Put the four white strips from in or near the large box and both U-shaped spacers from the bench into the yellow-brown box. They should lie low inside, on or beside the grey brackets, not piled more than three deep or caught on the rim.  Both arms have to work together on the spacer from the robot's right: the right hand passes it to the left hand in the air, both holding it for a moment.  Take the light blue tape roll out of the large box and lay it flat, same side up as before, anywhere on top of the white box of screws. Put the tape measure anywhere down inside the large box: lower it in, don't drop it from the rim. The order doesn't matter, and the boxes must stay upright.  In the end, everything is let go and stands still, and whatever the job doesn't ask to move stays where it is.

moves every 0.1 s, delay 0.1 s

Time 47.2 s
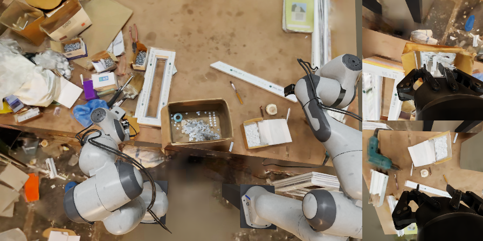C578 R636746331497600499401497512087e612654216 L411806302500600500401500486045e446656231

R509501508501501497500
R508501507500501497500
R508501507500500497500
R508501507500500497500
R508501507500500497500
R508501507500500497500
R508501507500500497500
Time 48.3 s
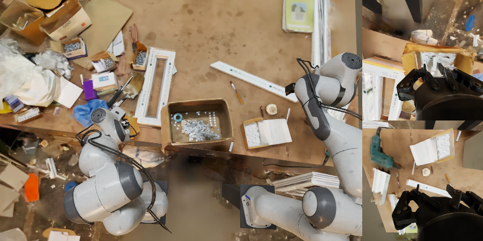C578 R638746333499600500401499512087e613655218 L412806301501600500401501486045e446656230

hold
hold
hold
L500483501
L501467501
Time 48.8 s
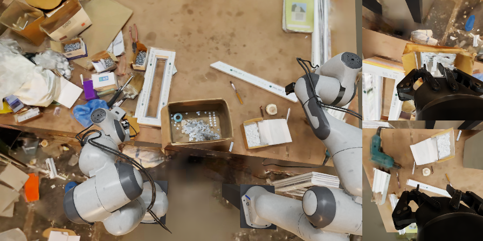C578 R639746333500600500401500513087e613655218 L412806301501600500401501486045e446656228

L507450501500507500500
L511437501500514500500
L518434501500520500500
L525435502500524500500
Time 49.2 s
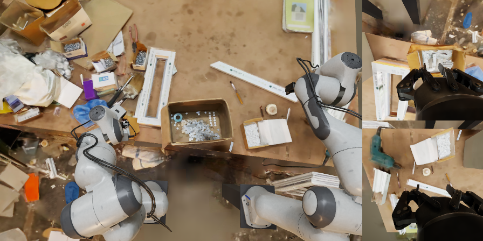C578 R639746333500600500401500513087e613655218 L415793302501600500400501498045e446654216

L534441502500527501500
L540447503500528501500
L544453503499528502500
L546457503499529502500
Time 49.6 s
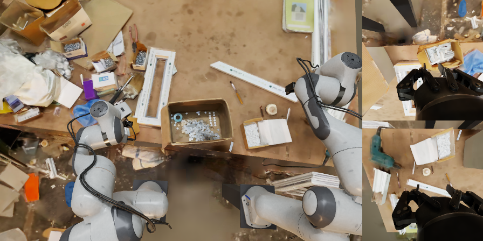C578 R639746333500600500401500513087e613655218 L426777303501600501403501525045e447654201

L544461503499527502500
L541464504499526502500
L539467504499524502500
L538470505499523502500
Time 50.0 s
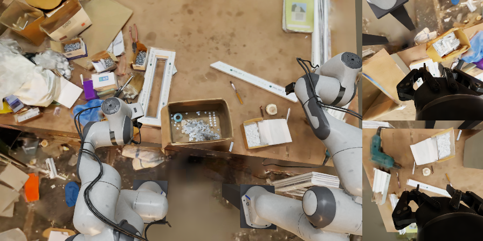C578 R639746333500600500401500513087e613655218 L440768303500600501413500550045e446655192

L540472505498523502500
L542474505498523502500
L544476506498523502500
L546478506498523502500
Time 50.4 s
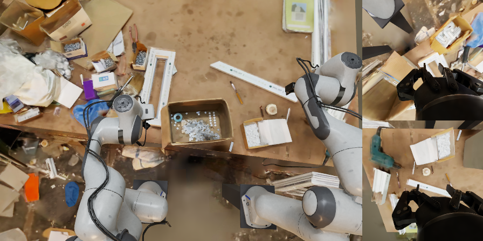C578 R638746333500600500401500513087e613655218 L452761303499600501427498569045e445656189

L547481506498522501495
L548483506498522501495
L550486506497522500500
L552488506497522500500
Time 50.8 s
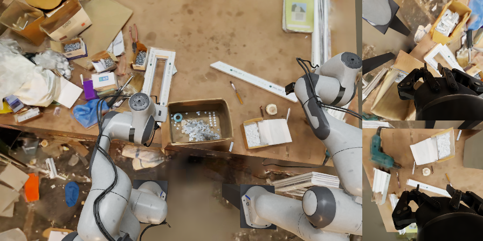C578 R638746333500600500401500513087e613655218 L465757304497600502445496584040e444656190

L553492507496522500500
L553495508496523501500
L554498509496523501500
L554499509495522501500
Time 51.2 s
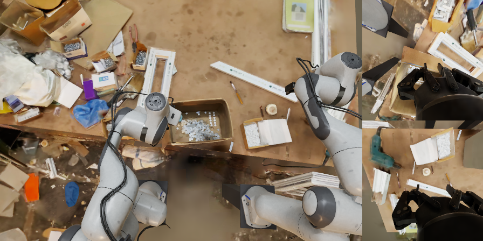C578 R639746333500600500401500513087e613655218 L479755304497600503466496594040e444655193

L555502510495522501500
L555504510495522501500
L552508510496521501500
L549511510496520501500
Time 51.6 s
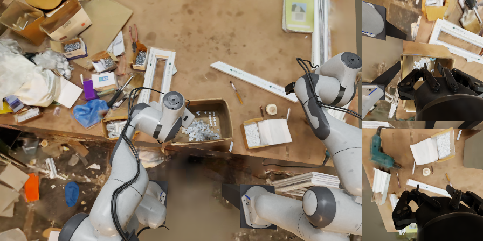C578 R639746333500600500401500513087e613655218 L493756305496600502488497599040e447654199

L543513510496517500500
L539515511497515500500
L538520511497511499500
L539524511498508499500
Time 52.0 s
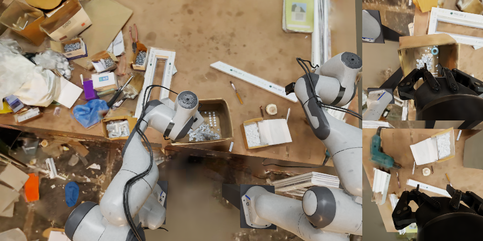C578 R639746333500600500401500513087e613655218 L503759305494600501505499600040e451653206

L539532510498505499500
L539538509498503499500
L534544509
L530549509
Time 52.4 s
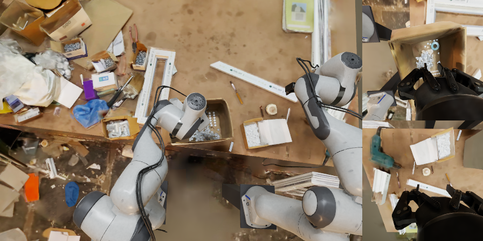C578 R639746333500600500401500513087e613655218 L511768306495600501511499599040e456653213

L524552508
L520554506498497499500
L516555504499497499500
L513555502499497499500
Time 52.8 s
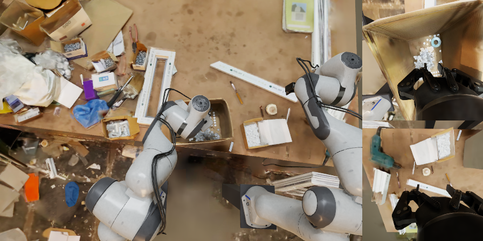C578 R639746333500600500401500513087e613655218 L514782308495600501512500599040e462654221

L511541501499497499500
L510537501499497499500
L509533501499497499500
L509531501499497499500
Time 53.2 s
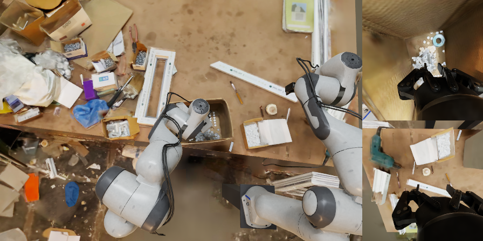C578 R639746333500600500401500513087e613655218 L515793308495600501512500599040e466656228

L508527501499497499500
L508525501499497500500
L508522501499497499500
L508520501500497499500
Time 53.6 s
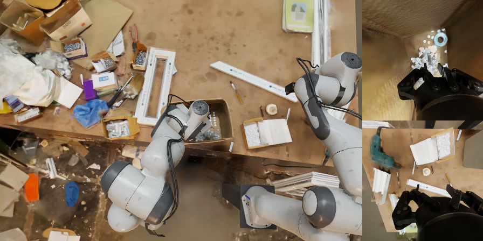C578 R639746333500600500401500513087e613655218 L515799308495600500512501599040e469658232

L508519501500497499500
L507518500500497500500
L507518500499497500500
L507517500
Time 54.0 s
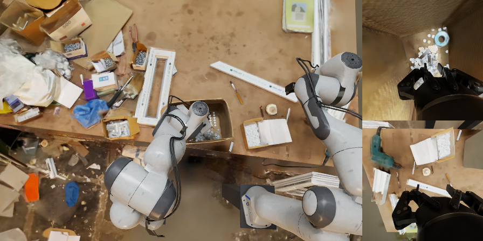C578 R639746333500600500401500513087e613655218 L516802308495600500511500599040e470659234

L507515501
L507512501
L507509502
L507508502
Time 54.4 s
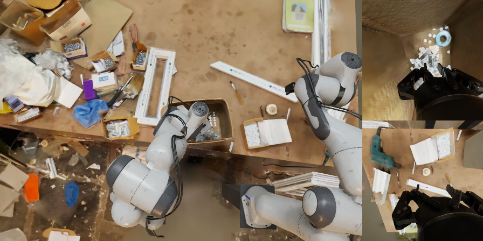C578 R639746333500600500401500513087e613655218 L516804308495600500511501599040e471659235

L507507502
L507507502
L507507502
L507507502
L506506502
L505505502
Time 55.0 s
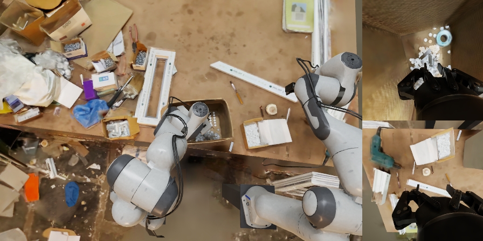C578 R639746333500600500401500513087e613655218 L516805307495600500510501600040e472660236

L504503503
L503501503
L503499502
L502499502
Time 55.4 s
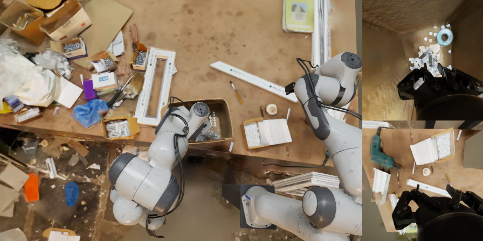C578 R639746333500600500401500513087e613655218 L517806308495600500509501600040e473660237

L502499501
L502499501
L502499501
L502499501
L502499501
L501499501
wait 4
L501511500500501500495
L501520500500502500495
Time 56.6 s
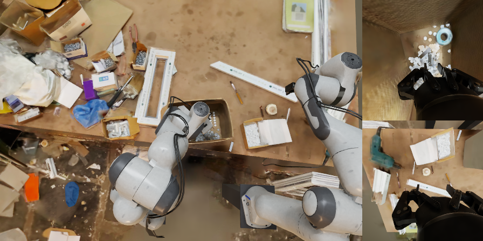C578 R639746333500600500401500513087e613655218 L517806308495600500509501600039e473661238

L502527501500503500500
L502524501500503500500
L501521502500503500500
L501517503501503500500
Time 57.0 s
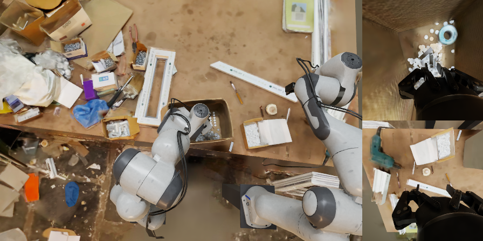C578 R639746333500600500401500513087e613655218 L518813307495600499509501600035e476663241

L500514503501503500500
L500510503
L500509503
L500508503
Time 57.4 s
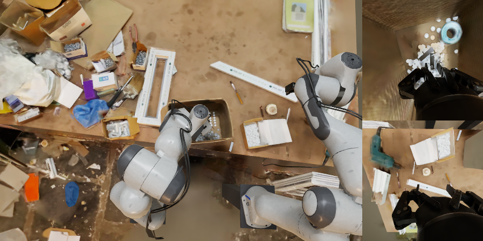C578 R639746333500600500401500513087e613655218 L518816307495600499510501600035e477665244

L500508503
L499508503
L499508503
L499506503
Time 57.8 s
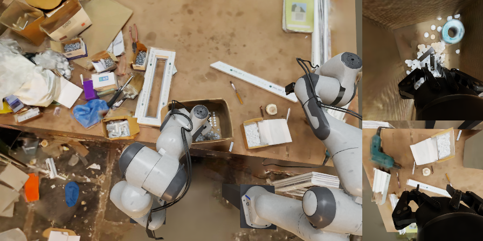C578 R639746333500600500401500513087e613655218 L518818308495600499510501600035e478665245

L499506502
L499506502
L498506502
L498506502501503500464
L498506502501503500464
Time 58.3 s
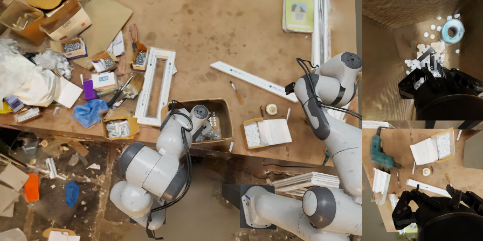C578 R639746333500600500401500513087e613655218 L518818308496600499510501600033e478666245

L498506501500503500467
L497507499500503501477
L496507498499503501488
L496507498499503501488
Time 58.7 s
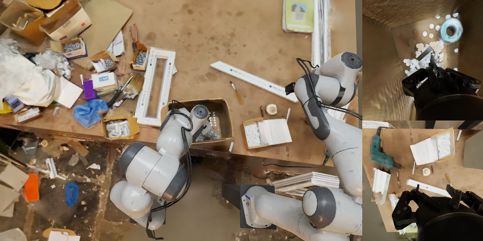C578 R639746333500600500401500513087e613655218 L519818309496600500510500600011e478666245

L496507498499503501488
L496507498
L496507498
L496507498
L496507498
L496507498
L496507498
L496507498
L496507498
L496507498
L496507498
L496507498
L496507498
L496489498
L496470498
L496446498
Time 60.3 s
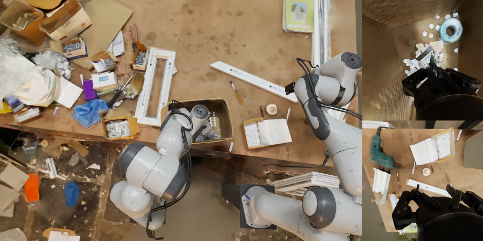C578 R639746333500600500401500513087e613655218 L519817309496600500510501599011e477664243

L495423498
L494408498
L492426496
L492426494
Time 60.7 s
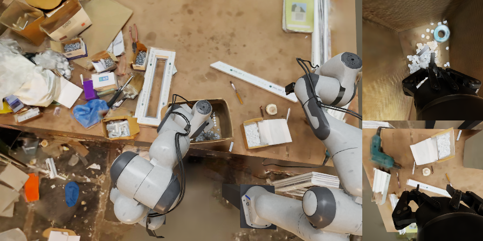C578 R639746333500600500401500513087e613655218 L520798310495600500511501599011e471659235

L488427492
L485422492
L475417494
L465416494
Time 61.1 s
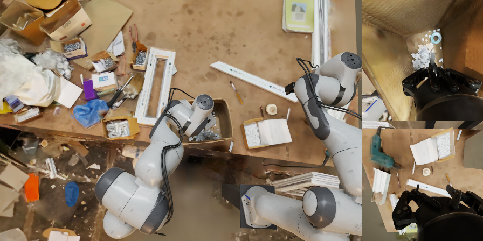C578 R639746333500600500401500513087e613655218 L518779310495600500511501599011e463655223

L455429494
L449443493500500499490
L446460493500493499490
L445472492500486499490
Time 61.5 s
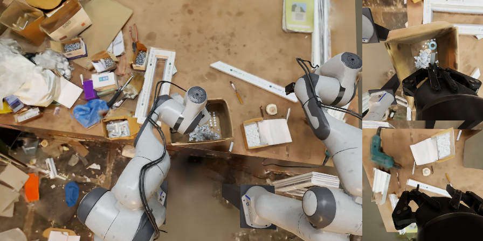C578 R639746333500600500401500513087e613655218 L506760310495600500509500600011e455653211

L444483491500481499490
L444489490500478499490
L445493489500476499490
L445495489500475500490
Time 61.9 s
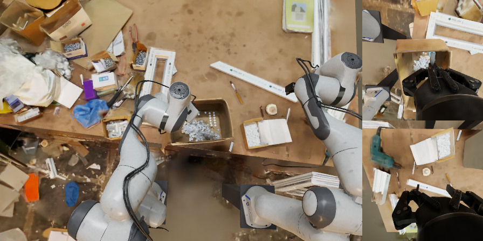C578 R639746333500600500401500513087e613655218 L491756311497600499490501599011e451653205

L445496489501475500490
L445497489501475500490
L444499489501475500490
L444500489501475501490
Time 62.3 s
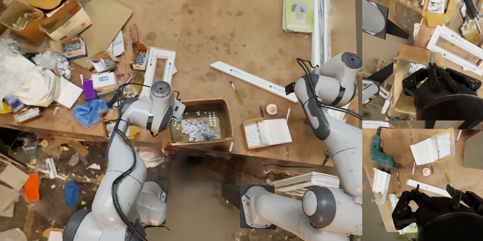C578 R639746333500600500401500513087e613655218 L477756311498600498466501594011e449653201

L444503489501475501490
L444505490501475501490
L445508491501475502490
L445510492501475502490
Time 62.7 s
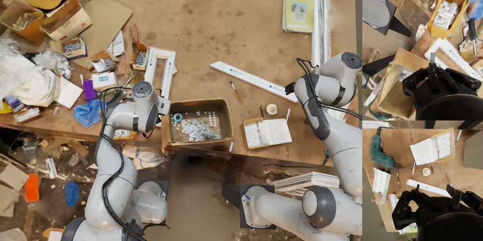C578 R639746333500600500401500513087e613655218 L462758310500600496443503582011e448654199

L447513494501476502490
L448516495502476502490
L449519496502476502490
L450522496501475503490
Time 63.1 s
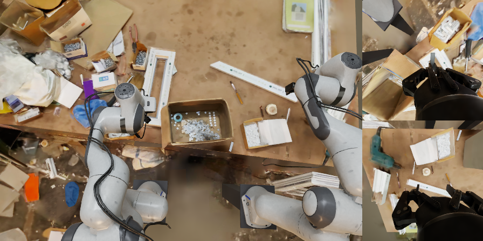C578 R639746333500600500401500513087e613655218 L448762309501600496425504566011e448654199

L452525497501475503490
L453527497500475503490
L454529498500476503490
L454530498500476503490
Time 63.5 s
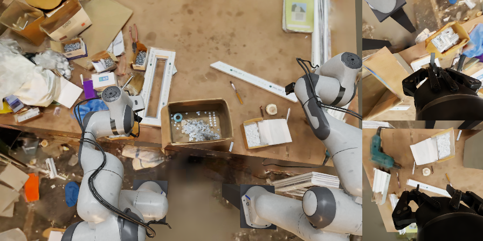C578 R639746333500600500401500513087e613655218 L436769309502600496411504545011e448653203

L454532498500476503490
L455532498500476503490
L458534498500476503490
L461536498500475502490
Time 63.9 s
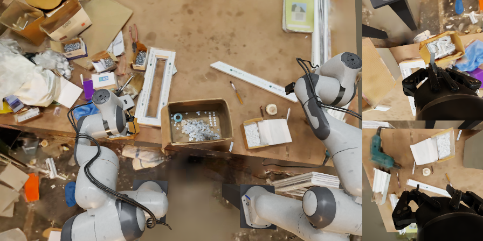C578 R639746333500600500401500513087e613655218 L423778309502600495403503523011e448653211

L467540498500475502490
L471543499500475501490
L480536499500480501490
L485533500500483500490
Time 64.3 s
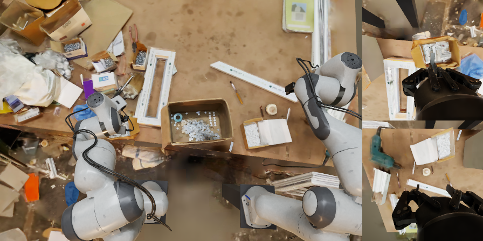C578 R639746333500600500401500513087e613655218 L414789308501600495400501500011e447654220

L489528501500486500490
L492519502501490500490
L492517502501493501490
L493515503501495501490
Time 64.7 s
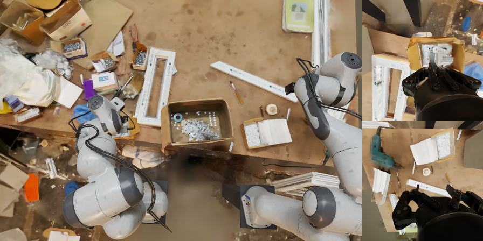C578 R639746333500600500401500513087e613655218 L413797308502600494401501490011e446656228

L493514503501496501490
L494513502501497500490
L494511503501497500490
L494510503
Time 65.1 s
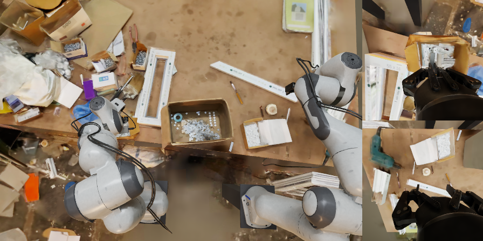C578 R639746333500600500401500513087e613655218 L412802308502600493401501487011e446657233

L494508503
L495506503
L495505503
L496505503
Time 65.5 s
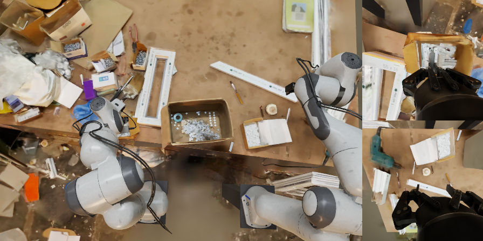C578 R639746333500600500401500513087e613655218 L411805308501600493401500485011e446658235

L496503503502500500514
L497501502502500500513
L497500502502501500513
L497500501
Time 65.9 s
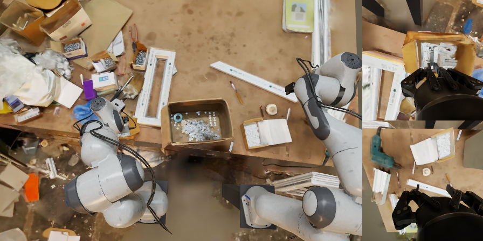C578 R639746333500600500401500513087e613655218 L411805308501600493401500485024e446658237

L498499501
L498498502
L498498502
L498498502
L498498502
L498498501
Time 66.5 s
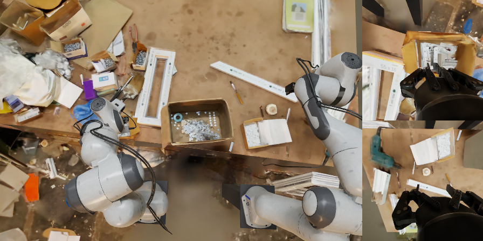C578 R639746333500600500401500513087e613655218 L411806308501600494401500485024e446658237

L498498501
L498498500
L499498499
L499498499
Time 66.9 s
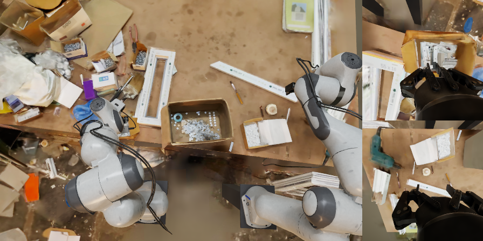C578 R639746333500600500401500513087e613655218 L410806309501600495401500486024e446658237

L499498499
L499498499
L499498499
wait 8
L501500498
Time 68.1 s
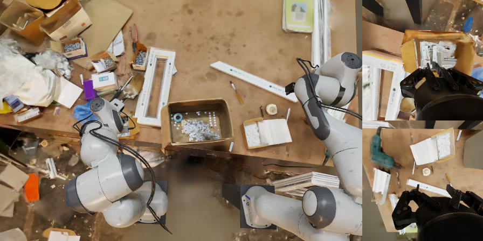C578 R639746333500600500401500513087e613655218 L410805309501600495401501486024e446658236

L501500498
L501501498
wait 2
L502485498
L503470498
L510449497
L517433495498499501500
L528426493498498502500
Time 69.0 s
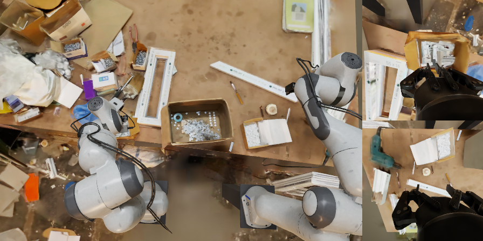C578 R639746333500600500401500513087e613655218 L412796309503600496401502487024e446656228

L539425494498498503500
L550432494498498503505
L556440492497498504505
L554451491497498504506
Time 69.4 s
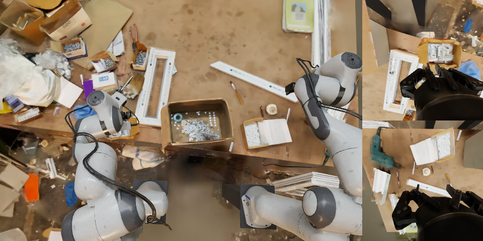C578 R639746333500600500401500513087e613655218 L426775309504600496401503486029e449653210

L551459491497498505500
L544467492497498505500
L540472493497497505500
L538477495497497505500
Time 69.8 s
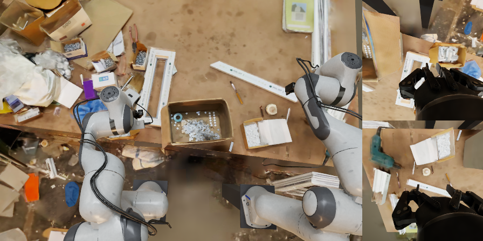C578 R639746333500600500401500513087e613655218 L441764307502600495401501486030e450654200

L539479496497497504500
L541481497498497504500
L543481498498497503500
L546483499498497502506
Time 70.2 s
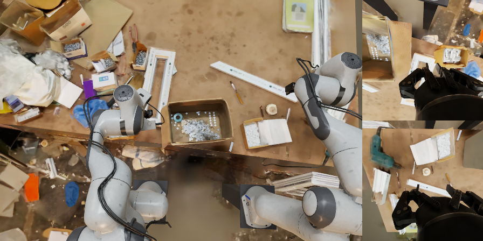C578 R639746333500600500401500513087e613655218 L453759306499600495401499486030e451654196

L547485499497497502506
L547488499497497502506
L548490499497496502500
L549493500497496502500
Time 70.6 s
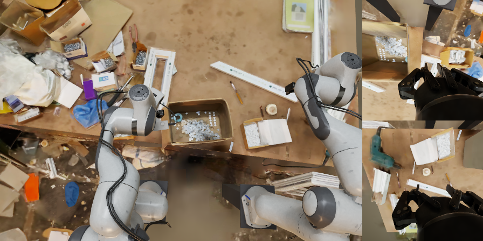C578 R639746333500600500401500513087e613655218 L466756305499600495401498486038e452654195

L549495500497496502500
L549497501497497502500
L550500501497497502500
L550504502497497502500
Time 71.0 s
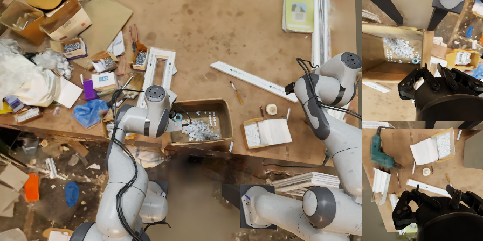C578 R639746333500600500401500513087e613655218 L480755304498600495401497485038e453654196

L550507503497497502500
L549513504497497501506
L549518505498497501506
L546525506498497501506
